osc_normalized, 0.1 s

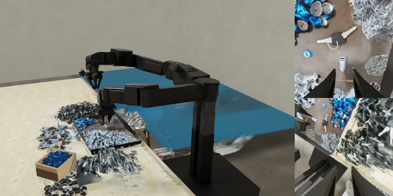R 622 -228 171, 0 37 -93, 48 -81 -33, 26. L 623 2 45, -1 -10 -99, -100 -6 2, 30. Base. Camera 1017 1677 802, -33 -88 -34, -93 36 0

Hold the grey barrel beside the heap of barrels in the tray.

[0.000, 0.000, 0.000, 0.000, 0.000, 0.000, 0.46, 0.003, -0.004, -0.001, 0.000, -0.006, -0.001, 0.41, 0.000, 0.000, 0.000]
